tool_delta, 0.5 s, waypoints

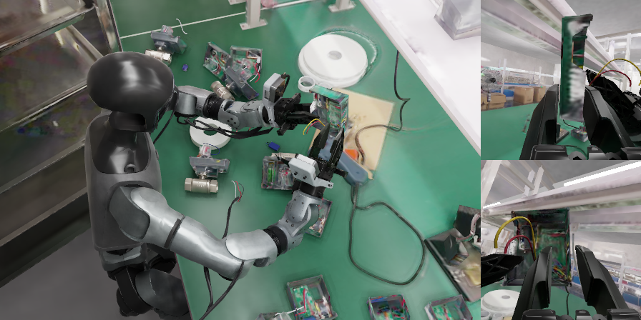R 178 689 558, 34 -64 69, 78 -21 -58, 23. L 154 710 619, 71 -52 -47, -58 -7 -81, 21. Camera 972, 0 82 58, 100 0 0

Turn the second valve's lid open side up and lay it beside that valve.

R499506527498500499477 L501500501500500500479
